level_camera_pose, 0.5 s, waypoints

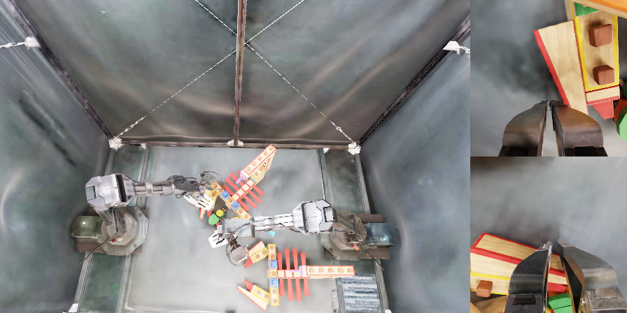R -9 1215 197, 0 100 -1, -88 -1 -47, 3. L -143 1215 336, -2 100 -1, 86 1 -51, 1. Camera 1235, 2 90 43, 100 -2 0
R498804299500600499412499453003 L464804334498600499586501449001

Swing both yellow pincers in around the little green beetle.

R498805300501600500412501453002 L465803333499600499586500449003
